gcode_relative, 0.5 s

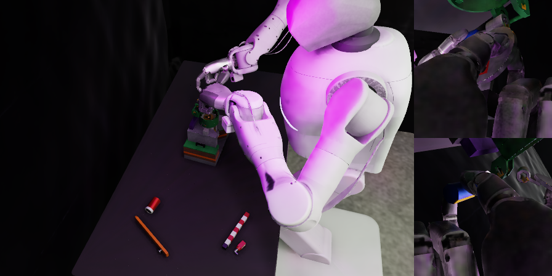R 468 -103 180, 24 68 -70, -97 22 -12, 15, tips -45 -82 197, -44 -104 196, -28 -77 98, -6 -78 91, 12 -85 82. L 429 34 242, 45 -32 -83, 86 -10 51, 4, tips -41 90 190, -42 101 190, -26 79 99, -6 81 93, 13 87 83. Camera 227 890 994, 16 -67 -72, -97 -22 0

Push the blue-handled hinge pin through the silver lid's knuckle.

T1 G91 G1 X4.7 Y4.0 Z-0.1 A3.7 B-4.3 C-3.6 S0.0
T2 G91 G1 X0.0 Y0.0 Z0.0 A0.0 B0.0 C0.0 S0.0
